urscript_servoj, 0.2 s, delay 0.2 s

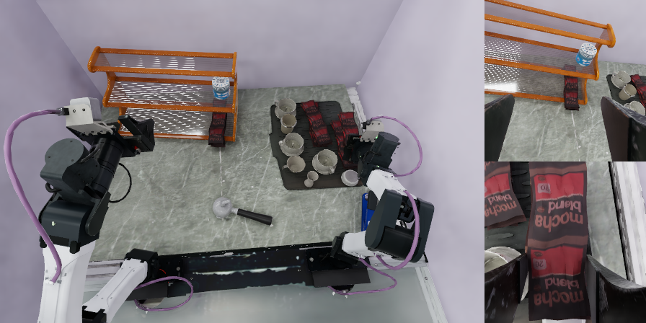R joints -24 83 37 13 -14 -10, 364 -425 96, 84 -11 -53, -12 -99 0, 58. L joints -14 51 79 -33 -5 -13, 276 245 442, 99 -15 -8, -13 -96 24, 88. Camera -100 17 957, 45 -3 -89, -7 -100 0
servoj([-0.4159, 1.4520, 0.6482, 0.2193, -0.2467, -0.1698]) # right
rq_move(88) # right
servoj([-0.2473, 0.8917, 1.3751, -0.5718, -0.0895, -0.2350]) # left
rq_move(0) # left

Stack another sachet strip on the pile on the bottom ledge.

servoj([-0.0939, 1.1136, 0.6710, -0.1201, 0.0183, 0.0170]) # right
rq_move(140) # right
